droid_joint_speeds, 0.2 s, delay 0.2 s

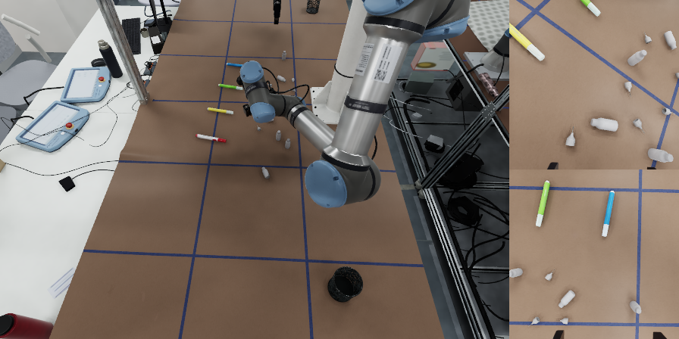R joints 37 -71 139 -120 114 61, 325 -281 289, 0 0 -100, -1 -100 0, 88. L joints -38 -108 -104 -121 -132 -17, 380 192 143, -14 -40 -91, -84 -43 32, 87. Camera 383 1114 1006, 2 -57 -82, -100 -3 0

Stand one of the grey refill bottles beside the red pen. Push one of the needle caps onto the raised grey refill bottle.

[0.00, 0.00, 0.00, 0.00, 0.00, 0.00, 0.00, 0.03, 0.14, 0.39, -0.89, -0.22, 0.62, 0.00]
